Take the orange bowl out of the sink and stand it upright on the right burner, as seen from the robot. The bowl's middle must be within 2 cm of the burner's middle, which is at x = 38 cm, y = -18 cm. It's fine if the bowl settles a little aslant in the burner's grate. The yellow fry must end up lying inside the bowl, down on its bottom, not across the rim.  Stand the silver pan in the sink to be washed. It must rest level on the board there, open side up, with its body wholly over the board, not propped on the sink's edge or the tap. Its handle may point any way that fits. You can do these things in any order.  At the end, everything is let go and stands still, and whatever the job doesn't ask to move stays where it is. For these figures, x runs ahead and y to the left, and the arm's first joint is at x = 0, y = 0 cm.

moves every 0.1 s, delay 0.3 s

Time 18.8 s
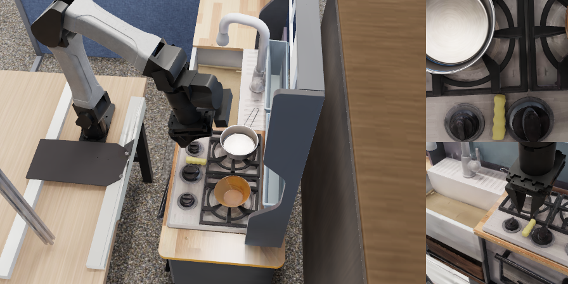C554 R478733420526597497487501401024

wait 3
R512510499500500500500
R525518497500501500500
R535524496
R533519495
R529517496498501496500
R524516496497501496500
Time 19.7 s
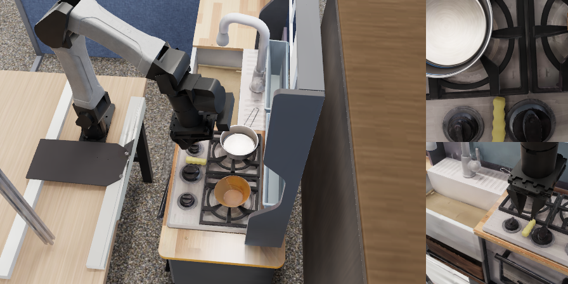C554 R480738420522598499485502401024

R520516497497501497500
R514519498498501498500
R509518499
R506518499
R503519500
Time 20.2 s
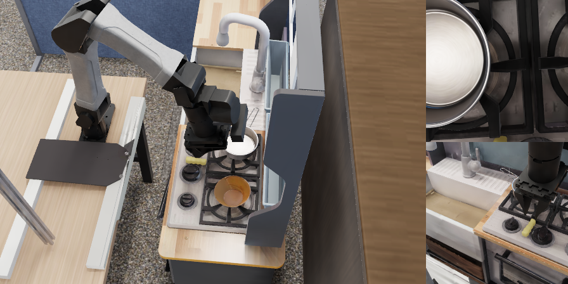C554 R487743419524597498484502401024

R503518500
R502515500
R502514500
R501514500
R501514500
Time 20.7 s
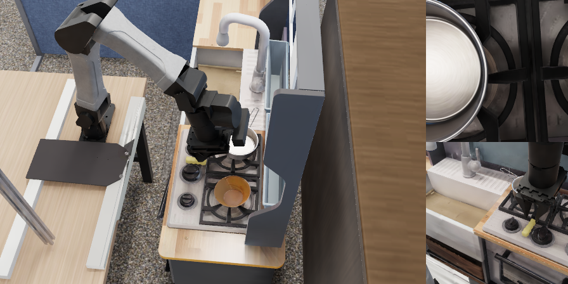C554 R488747419526597498484502401024

R500514500
R501513500
R500512500
R500511501
R500510501
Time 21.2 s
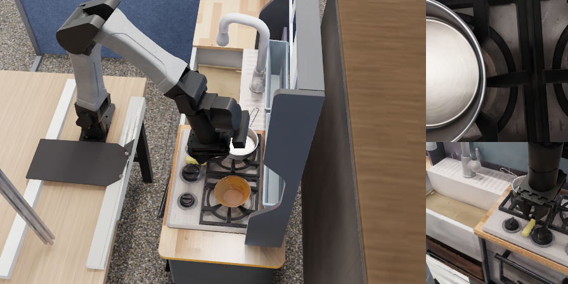C554 R489749419526596498484502401024

R499509501
R500509501
R499509501
R499508501
R500504500
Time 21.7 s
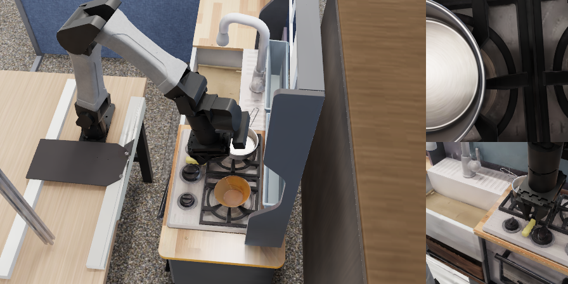C554 R489749419527596498483502401024

hold
hold
R501500499499499500476
R501500499499499500476
R501487500500499500489
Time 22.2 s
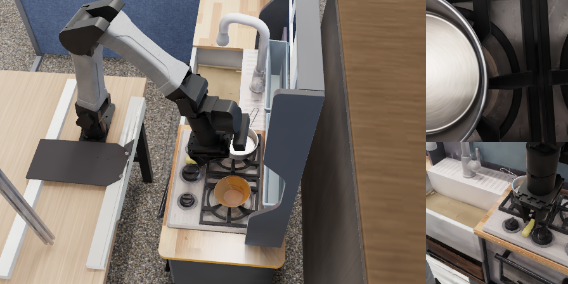C554 R488751419525597497484502401024

R500474500500500500491
R501453494500500500491
R502436488500500499491
R500446490
R493464494
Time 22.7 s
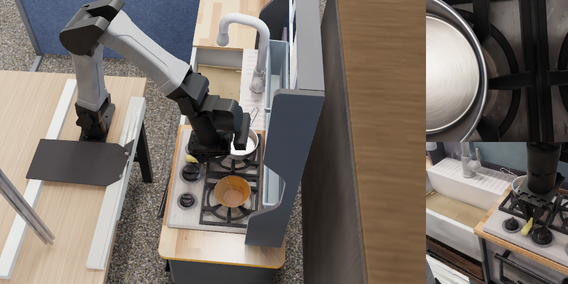C554 R489748419524597497484501401010

R485485501501499503491
R484494503502499505491
R489493501
R492493500
R495492499
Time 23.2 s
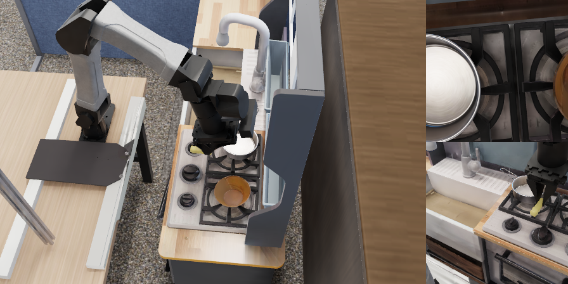C554 R491736416526596496483500401010

R499492499
R502492499
R504494499499500497491
R503497500
hold
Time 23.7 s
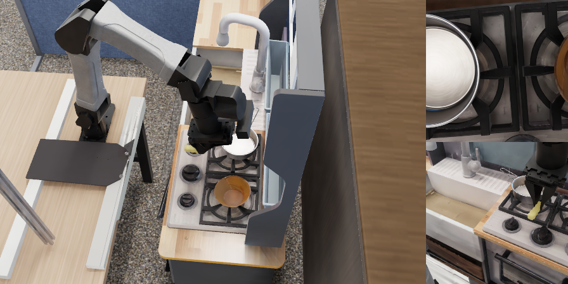C554 R489735416523597497484501401010

R502501500
R501502500
R501502500
R501502500
R501502500
hold
R500502501
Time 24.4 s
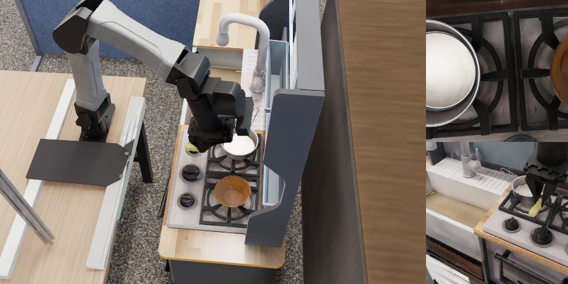C554 R489734416525597496484500401010

R499502501
R498502501
R498502501
R498502501
hold
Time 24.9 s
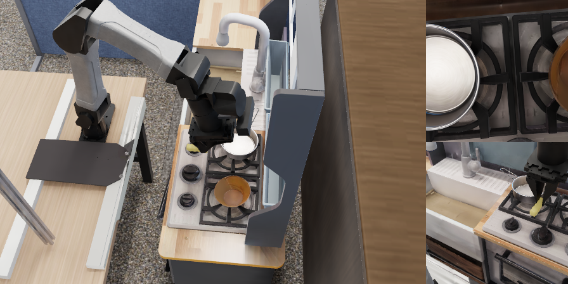C554 R490734416526597496484500401010

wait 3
R509497488500499495491
R518494476499498490491
R523492469498497487491
R530489464497495484491
R536487463496493483491
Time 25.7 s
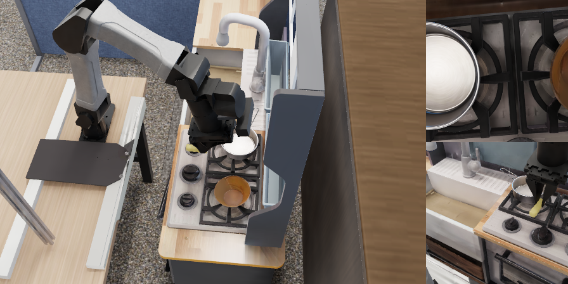C554 R490734414528596497483502401010

R536488464496493483491
R537494463496493484491
R537498463497493485491
R536500465497494486491
R532507472498495489491
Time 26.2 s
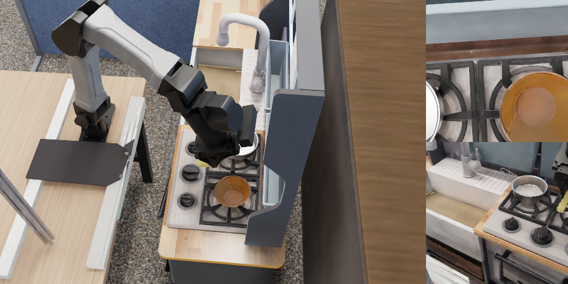C554 R499731401545589495486501401010

R527512481498496493491
R523515487498496495491
R519514489498497497491
R516512490498498497491
R512508492
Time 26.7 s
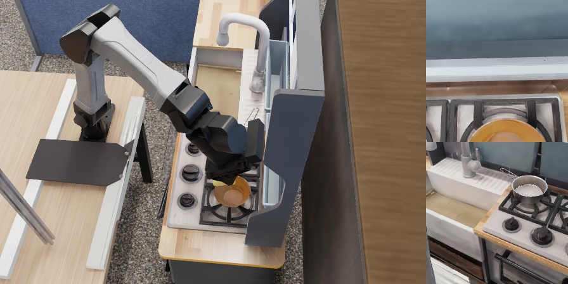C554 R507735392555584496490502401010

R510509494
R508511496
R507514497
R506516498
R505518500
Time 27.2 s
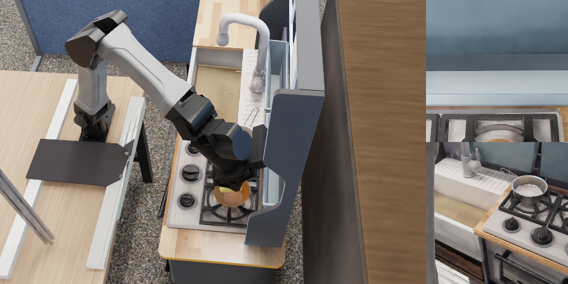C554 R511737390558582495491500400010

R503517500
R502514500
R502512500
R502510500
R501511500
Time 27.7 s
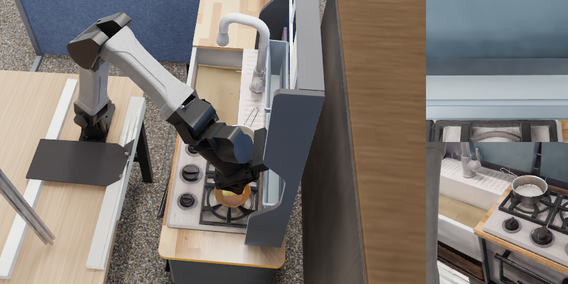C554 R511739390558581495491500400010

R501511501
R500509501
R500506501
hold
hold
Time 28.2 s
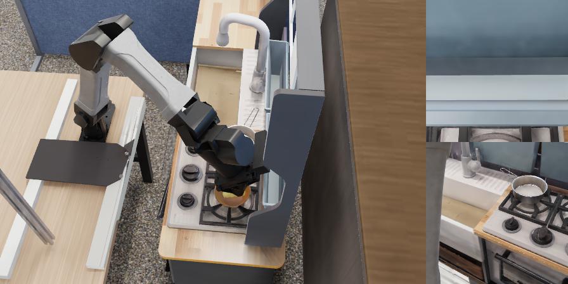C554 R512741390557582495491501400010

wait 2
R500500500500499501514
R500500500500499501513
R500500500500500501512
hold
R500497500
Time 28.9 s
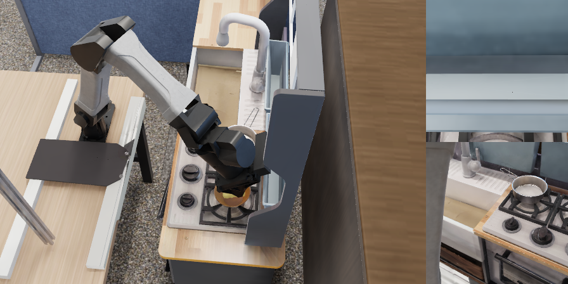C554 R512742390557582496492501400026

R500497499
R500497499
R495478500
R490460500
R486459514500504501500
R482462527501507502500
